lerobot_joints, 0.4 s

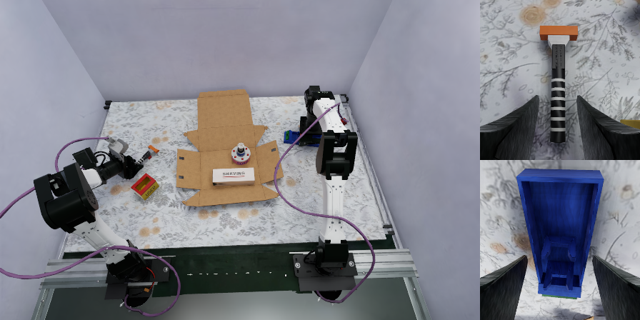R joints -2 146 132 -72 9 99, 512 -310 22, 7 -16 -98, -98 18 -10, 73. L joints 28 106 48 11 55 40, 399 374 32, 73 -54 -41, -59 -81 2, 42. Camera -144 -28 913, 53 -1 -85, -3 -100 -1
{"right_j1.pos": -1.7, "right_j2.pos": 145.6, "right_j3.pos": 131.6, "right_j4.pos": -72.1, "right_j5.pos": 8.5, "right_j6.pos": 98.5, "right_grip.pos": 81, "left_j1.pos": 28.0, "left_j2.pos": 106.4, "left_j3.pos": 48.1, "left_j4.pos": 11.5, "left_j5.pos": 55.3, "left_j6.pos": 40.3, "left_grip.pos": 46}

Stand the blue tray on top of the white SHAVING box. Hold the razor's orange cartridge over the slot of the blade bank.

{"right_j1.pos": -1.7, "right_j2.pos": 145.0, "right_j3.pos": 130.8, "right_j4.pos": -71.7, "right_j5.pos": 8.5, "right_j6.pos": 98.2, "right_grip.pos": 37, "left_j1.pos": 28.0, "left_j2.pos": 106.4, "left_j3.pos": 48.1, "left_j4.pos": 11.5, "left_j5.pos": 55.3, "left_j6.pos": 40.3, "left_grip.pos": 0}
